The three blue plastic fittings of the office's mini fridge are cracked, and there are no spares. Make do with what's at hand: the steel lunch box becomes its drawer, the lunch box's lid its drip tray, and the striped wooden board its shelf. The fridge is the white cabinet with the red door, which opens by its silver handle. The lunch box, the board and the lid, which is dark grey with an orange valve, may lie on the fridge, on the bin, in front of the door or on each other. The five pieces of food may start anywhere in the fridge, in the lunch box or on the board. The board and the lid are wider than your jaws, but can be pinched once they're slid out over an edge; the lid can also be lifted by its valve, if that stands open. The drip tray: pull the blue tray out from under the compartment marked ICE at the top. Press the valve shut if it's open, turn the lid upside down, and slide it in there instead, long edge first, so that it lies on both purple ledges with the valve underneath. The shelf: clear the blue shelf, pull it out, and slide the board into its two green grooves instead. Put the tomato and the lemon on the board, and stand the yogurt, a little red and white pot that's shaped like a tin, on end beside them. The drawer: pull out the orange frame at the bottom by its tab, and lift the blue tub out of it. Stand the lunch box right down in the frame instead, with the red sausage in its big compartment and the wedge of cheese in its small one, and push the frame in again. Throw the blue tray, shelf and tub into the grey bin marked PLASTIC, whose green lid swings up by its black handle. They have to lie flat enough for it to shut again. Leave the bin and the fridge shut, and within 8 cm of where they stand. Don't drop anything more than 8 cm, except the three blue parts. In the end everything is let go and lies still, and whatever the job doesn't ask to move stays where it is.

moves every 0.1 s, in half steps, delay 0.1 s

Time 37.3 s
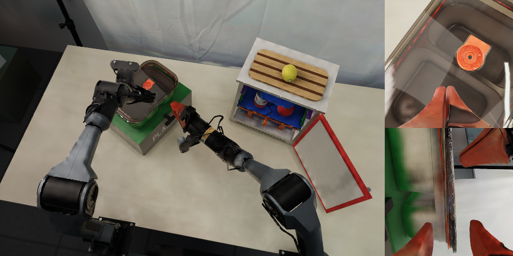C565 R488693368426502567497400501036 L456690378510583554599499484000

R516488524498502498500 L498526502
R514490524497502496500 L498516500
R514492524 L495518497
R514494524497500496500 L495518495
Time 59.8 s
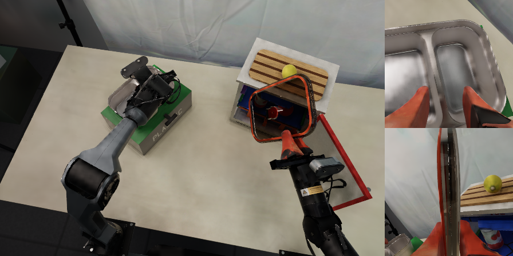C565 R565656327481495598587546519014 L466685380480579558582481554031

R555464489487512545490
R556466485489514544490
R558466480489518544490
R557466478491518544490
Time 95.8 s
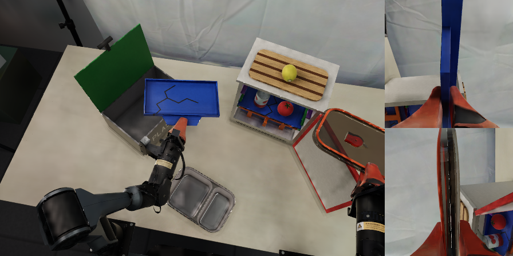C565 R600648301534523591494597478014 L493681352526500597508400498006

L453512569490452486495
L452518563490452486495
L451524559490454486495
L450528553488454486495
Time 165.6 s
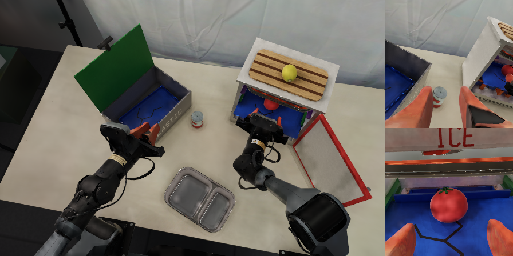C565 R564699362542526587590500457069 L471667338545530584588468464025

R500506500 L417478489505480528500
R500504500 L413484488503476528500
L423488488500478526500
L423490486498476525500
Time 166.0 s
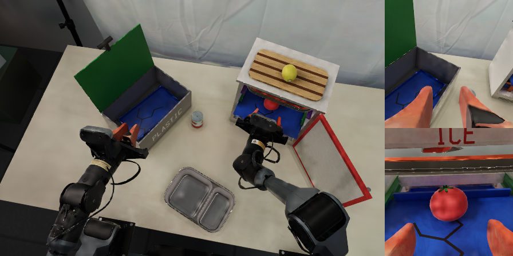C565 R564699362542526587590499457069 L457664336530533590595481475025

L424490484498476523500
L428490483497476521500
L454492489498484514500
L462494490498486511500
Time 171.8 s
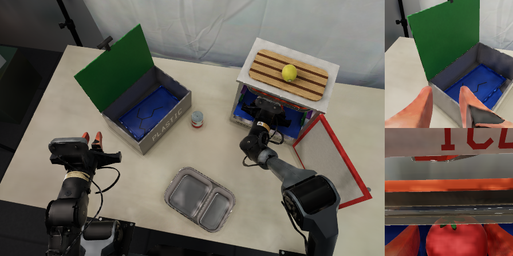C565 R571703378541526587591499458058 L436662329499539592600500501025

R502502498500502500491
R502502498500502500491
R502502498500502500491
R502502498500502500491
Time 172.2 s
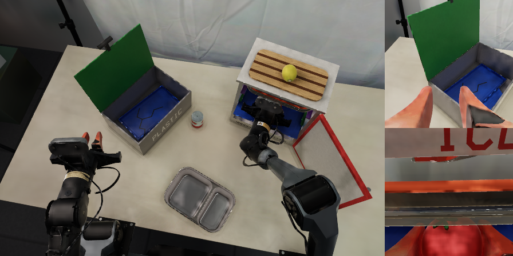C565 R571703378541526587591499457050 L436662329499539592600500501025

R502502498500500500491
R500502498500500500495
R500502500500500500495
R485496472500500500495
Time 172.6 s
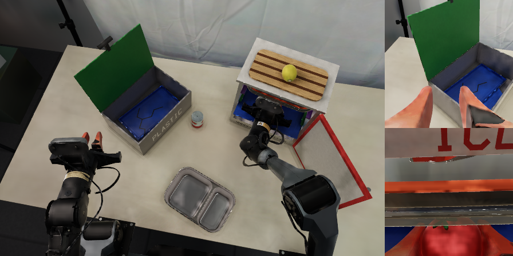C565 R571703378542526587590499457049 L436662329499539592600500501025

R473490446500500500506
R464486429
R457486424502496502500
R457482424504492501500
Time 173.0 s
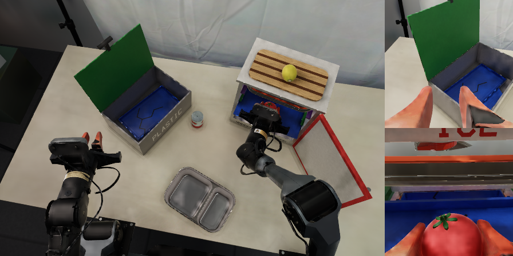C565 R567703369542526587590498457049 L436662329499539592600500501025

R460484430505490503500
R457484450507478503500
R456482469509466505500
R452488480507456503500
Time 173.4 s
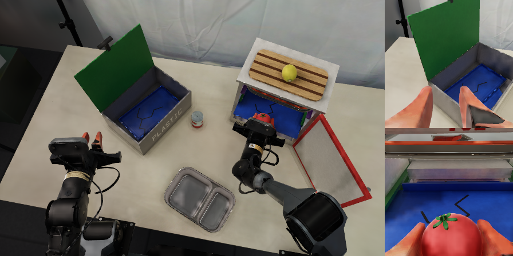C565 R560701359533524591594499466049 L436662329499539592600500501025

R446496482503450504500
R442508481496448503500
R442514479494448501500
R437518484494448499500
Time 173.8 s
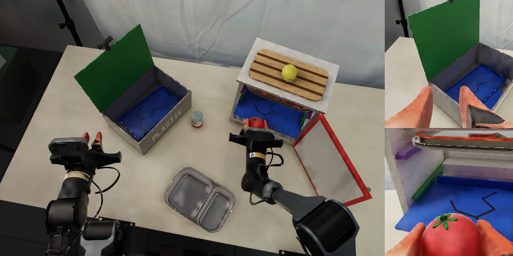C565 R552703356507525597600501492049 L436662329499539592600500501025

R431520487496448499500
R421522499499450496500
R414524508501450494500
R413534510501450492500
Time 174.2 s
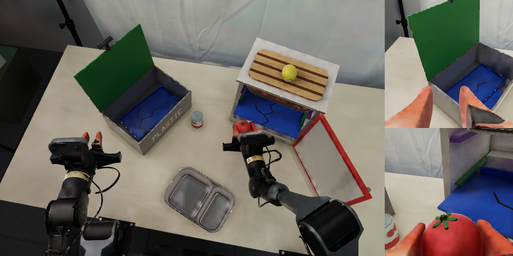C565 R541706356481526595598499520049 L436662329499539592600500501025

R413532510501450494500
R415538504499452494500
R418540497497452494500
R423546490495452495500
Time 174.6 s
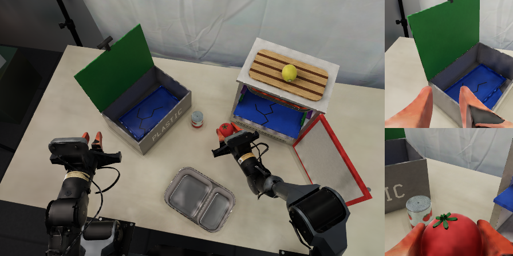C565 R527714357457529585589496546049 L436662329499539592600500501025

R428548483493452495500
R438552478493454495500
R449548476493458495500
R462536480493468497500
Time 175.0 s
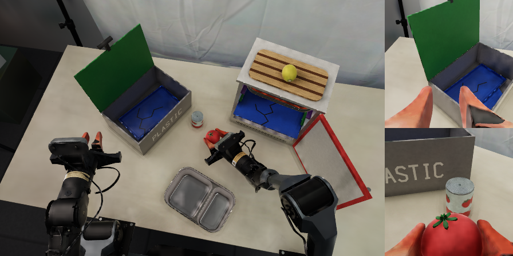C565 R517724353438535570574497567049 L436662329499539592600500501025

R476532488496480499500
R487528496500488500500
R494526501
R499520504
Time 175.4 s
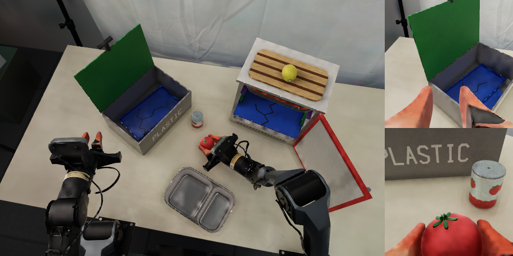C565 R514730351432538563568500574049 L436662329499539592600500501025

R497514505502496500500
R497510507
R499508506
R499510504
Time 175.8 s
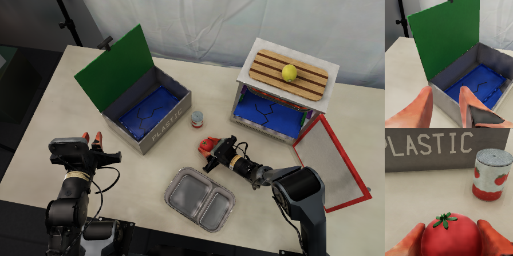C565 R514734351431539561567500575049 L436662329499539592600500501025

R499510504
R499506504
R499498506
R501498506
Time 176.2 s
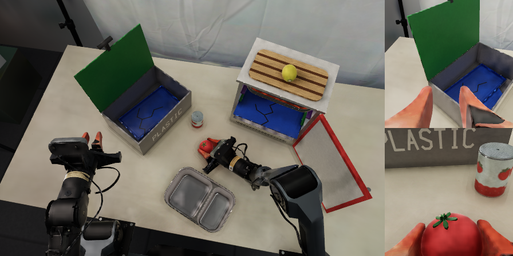C565 R513735350430538561566500575049 L436662329499539592600500501025

R501498506
R501498506
R501498506
R501498504
R501498504
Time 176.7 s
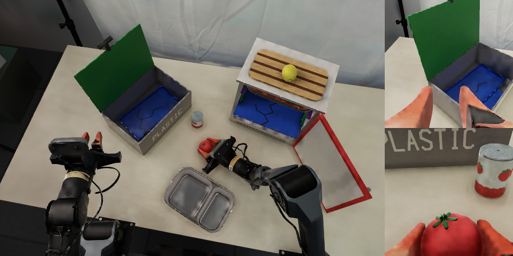C565 R513735351430538561566499575049 L436662329499539592600500501025

hold
hold
hold
R502500502500500500514
R502500502500500500513
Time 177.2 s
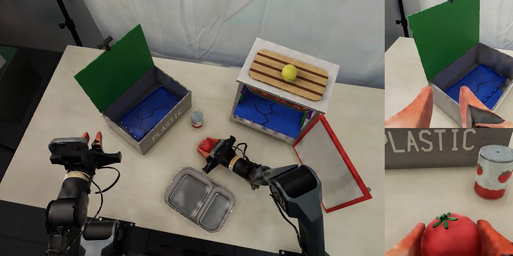C565 R513735351430537561566499575054 L436662329499539592600500501025

R502500500500500500507
hold
hold
hold
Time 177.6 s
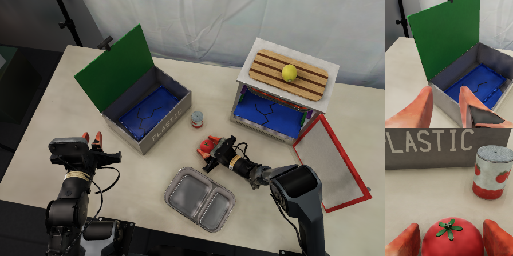C565 R514735351431537562566499575061 L436662329499539592600500501025

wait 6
R521492480
R542482461498498498500
R558472448
R541472463
R541446477504504501500
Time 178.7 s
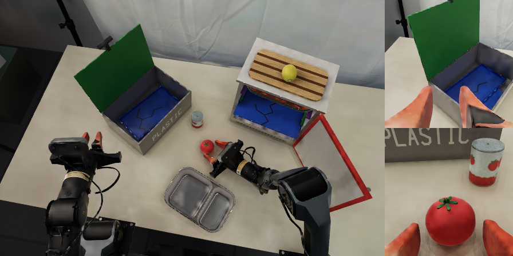C565 R521733345431539561566500575061 L436662329499539592600500501025

R546420486509510503500
R547390504511518504500
R542378521511524504500
R538372524508528509500
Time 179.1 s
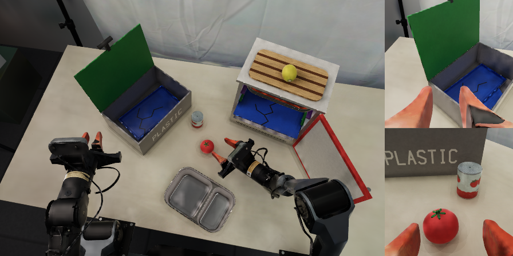C565 R527716345435534568571495570061 L436662329499539592600500501025

R540372524506532511500
R543370515505534515500
R544370507503532518500
R550368508506534521500
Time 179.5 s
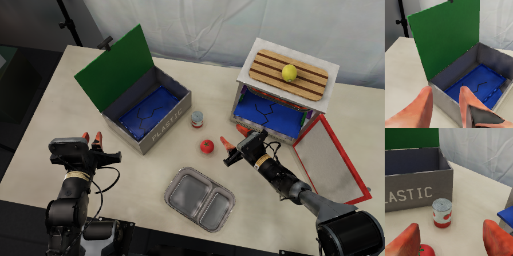C565 R535695348447526580583497556061 L436662329499539592600500501025

R555370511509536521500
R567382525511540516500
R577394536512542512500
R578420542511540506500
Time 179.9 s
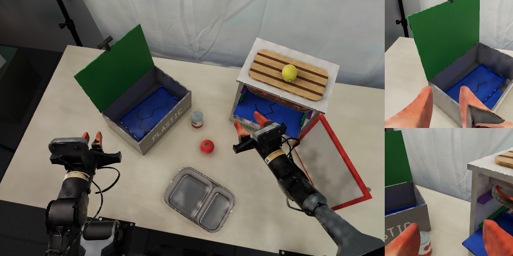C565 R545676351463516591593502537061 L436662329499539592600500501025

R578440544509540503500
R569458539506534499500
R571466539502534498500
R569474537498532498500
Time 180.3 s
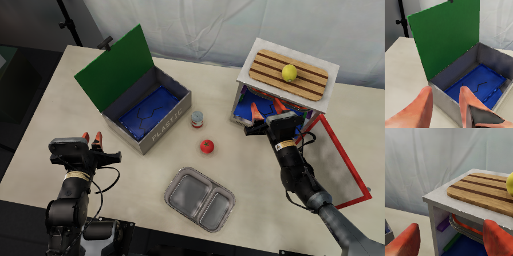C565 R556667357482511598598500518061 L436662329499539592600500501025

R562482534496530499500
R543490525496520499500
R536496520496516499500
R531498517494514499500
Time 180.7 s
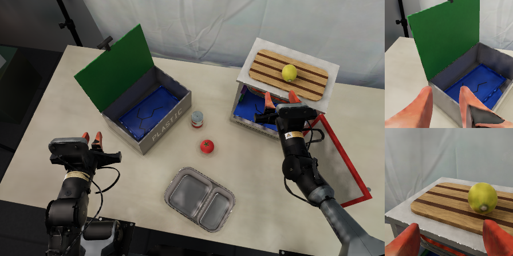C565 R565665362497513599600499504061 L436662329499539592600500501025

R529498516494514501500
R525498514494512501500
R520498513494510501500
R516498512494508501500
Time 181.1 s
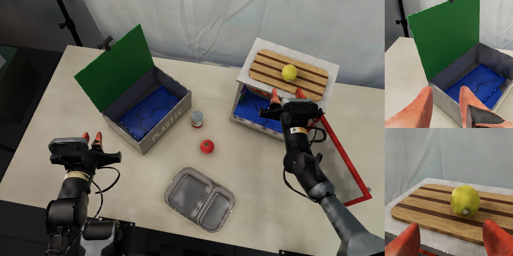C565 R570664364504515599600499496061 L436662329499539592600500501025

R514498512496506501500
R514498510496506501500
R514498510496506501500
R507500507
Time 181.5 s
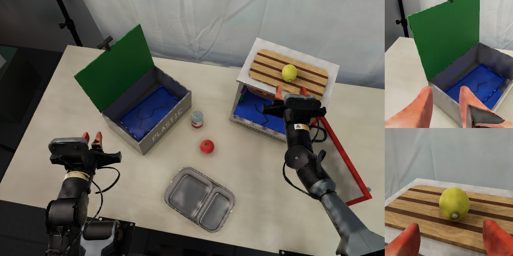C565 R573664365509517598600498491061 L436662329499539592600500501025

R501500506
R497500505
R497498505
R497498505
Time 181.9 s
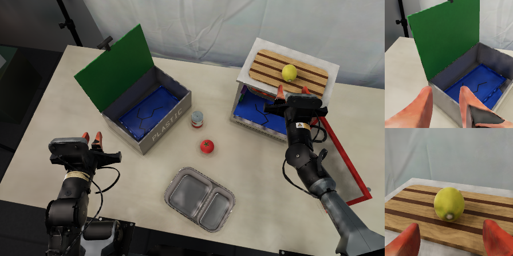C565 R573664365510517598599498490061 L436662329499539592600500501025

R497498505
R496500503
hold
hold
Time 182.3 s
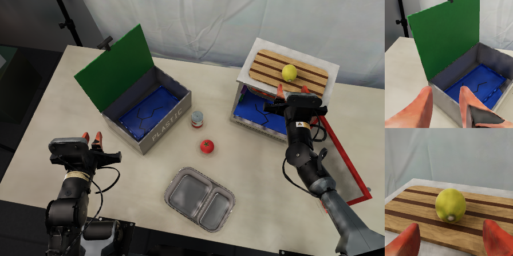C565 R573664365510518598600499491061 L436662329499539592600500501025

hold
hold
R477482506505486505500
R455462509508472509500
R455462509498466511500
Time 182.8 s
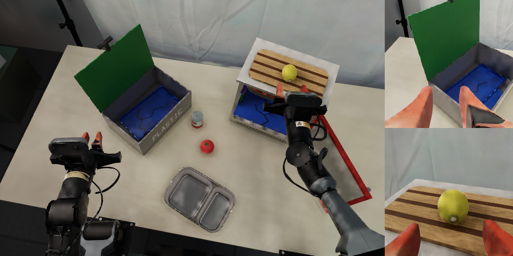C565 R571662366504516599600501496061 L436662329499539592600500501025

R464470504487466506500
R497488494471476499500
R522498488465486494500
R526498486474494492500
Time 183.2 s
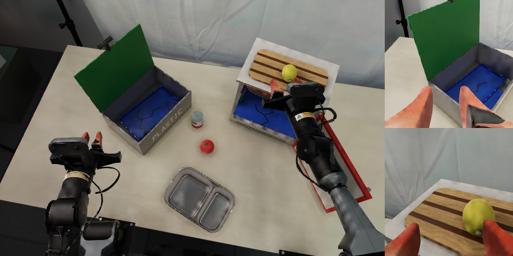C565 R569660368489529595599504510061 L436662329499539592600500501025

R525498490483494493500
R522498496489494494500
R522496500493494493500
R519500503493494495500
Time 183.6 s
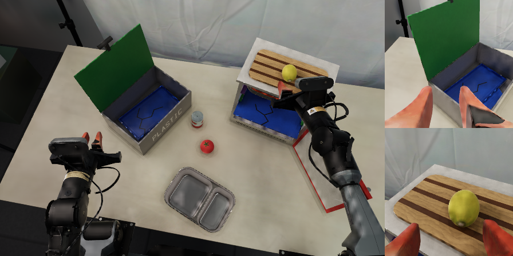C565 R573659367487538592599502513061 L436662329499539592600500501025

R517504505493494495500
R515504504493494497500
R515504504493496497500
R515504504493496497500
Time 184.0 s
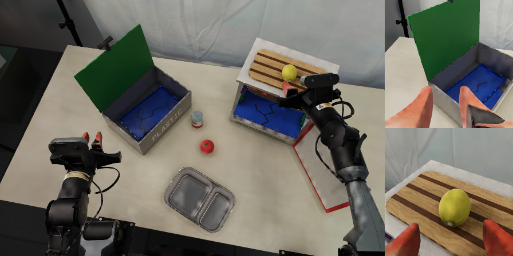C565 R576660368485542590599500516061 L436662329499539592600500501025

R511502502495498497500
R504500501
hold
hold
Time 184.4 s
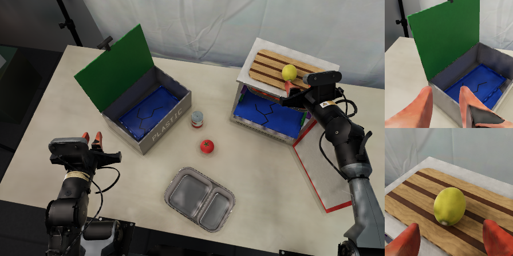C565 R577660368485544589599500517061 L436662329499539592600500501025

hold
hold
R496512525500494500500
R493520544500490500500
R492524552500486498500
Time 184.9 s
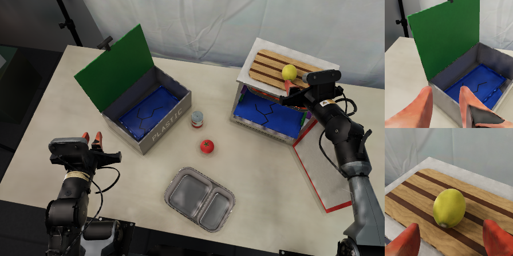C565 R577662371483544588598499519061 L436662329499539592600500501025

R492520540500490500500
R493512532502494500500
R492508528
R492506526
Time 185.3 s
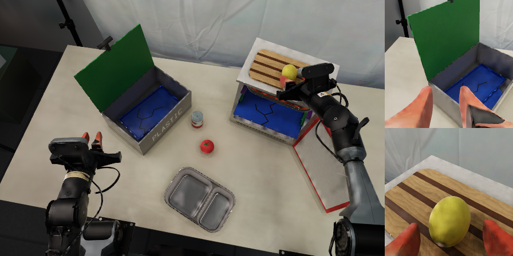C565 R576665378479545587597499524061 L436662329499539592600500501025

R492506524
R493504519
R493502519
R491500518
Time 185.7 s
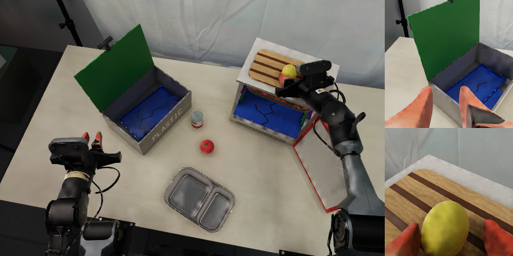C565 R576667381480545587597499523061 L436662329499539592600500501025

R491500518
R492498513
R493496509
R493494505
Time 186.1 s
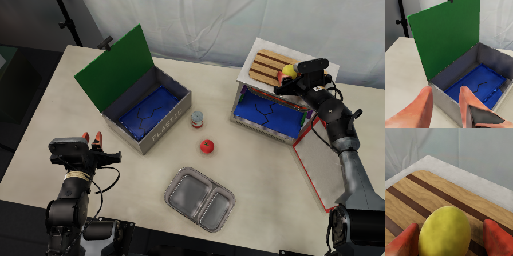C565 R576668383480545587597499524061 L436662329499539592600500501025

R494494503
R494494503
R494494503
R494496503
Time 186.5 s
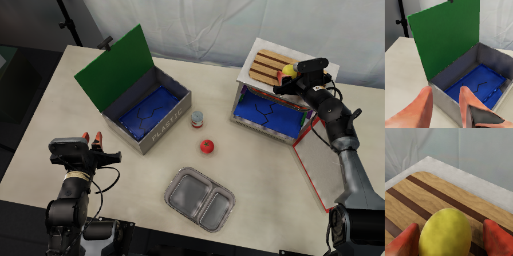C565 R575668383480545587597498523061 L436662329499539592600500501025

R496496501
hold
hold
hold
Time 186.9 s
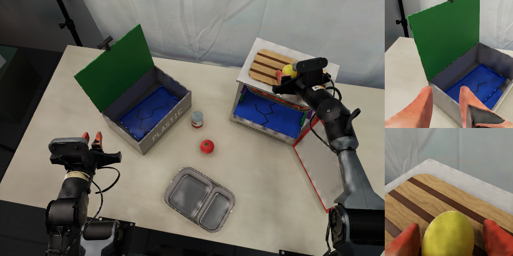C565 R575668383480544587597498523061 L436662329499539592600500501025

R500500500500500500495
R500500500500498500495
R500500500500498500491
R500500500500500500491
R500502500498500500491
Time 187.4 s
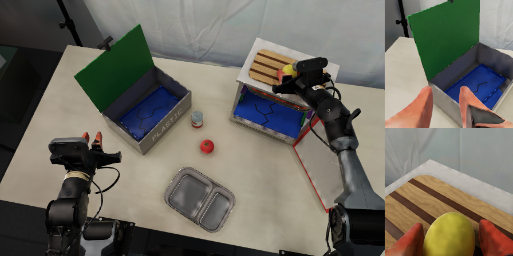C565 R575667383479543588597499524049 L436662329499539592600500501025

R500502500498500500491
R502502500500500500491
R500504498498498498491
R500504498498498498491
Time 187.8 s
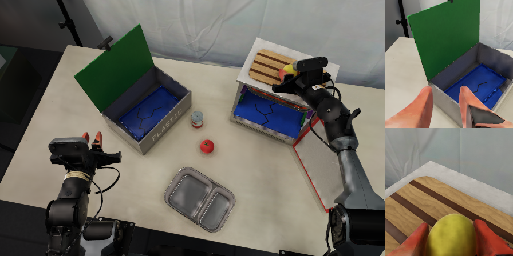C565 R575667384479543588597499524042 L436662329499539592600500501025

R500504498498498500495
R500504498500500500495
R506464489500502500495
R513426478500504502506
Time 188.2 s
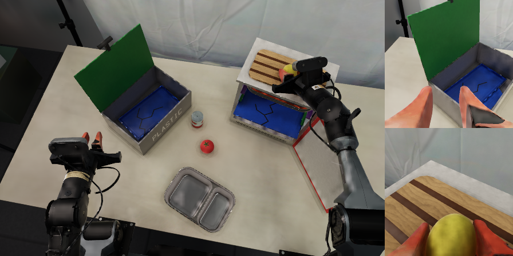C565 R574667383479544587597499524041 L436662329499539592600500501025

R523416456500508502500
R538416437506512499500
R544430432508514499500
R543446426506514499500
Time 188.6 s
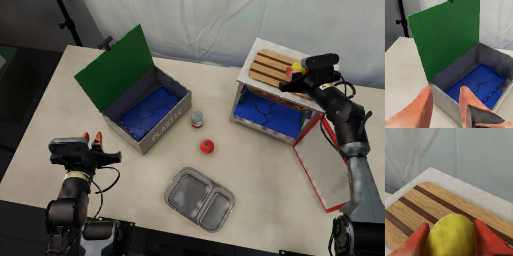C565 R578656375482544588598499520041 L436662329499539592600500501025

R542458424504516499500
R540462422504516499500
R540464421506516499500
R539466419506516499500
